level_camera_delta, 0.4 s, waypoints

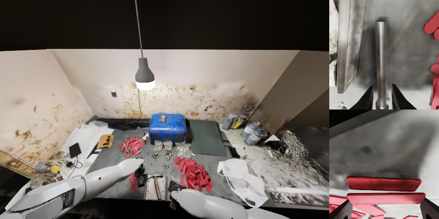R 103 913 232, 15 91 37, -92 -1 40, 74. L -184 916 318, 1 100 1, -98 1 -22, 21. Base. Camera 940, 0 58 81, 100 0 0

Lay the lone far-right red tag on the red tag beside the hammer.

R500506500500500500494 L500506500500500500499 B500500500
